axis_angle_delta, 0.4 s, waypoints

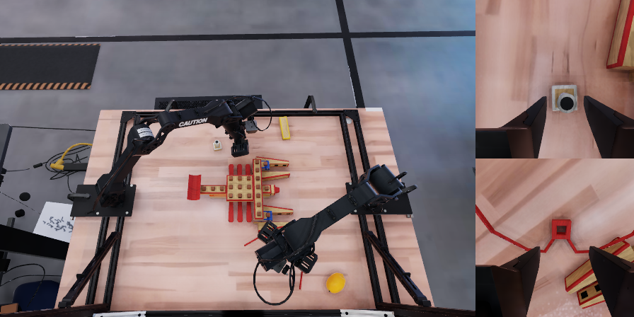R -189 -132 91, 0 0 -100, 61 80 0, 48. L 222 -14 51, 3 -34 -94, -100 -7 -1, 37. Camera -301 15 1024, 42 0 -91, -1 -100 0

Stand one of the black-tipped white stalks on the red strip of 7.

right rotation: -0.53 -0.29 0.80 0.1
left position: 0.0 -0.2 -0.5; rotation: 0.17 0.32 0.93 0.3; gripper: 3.7
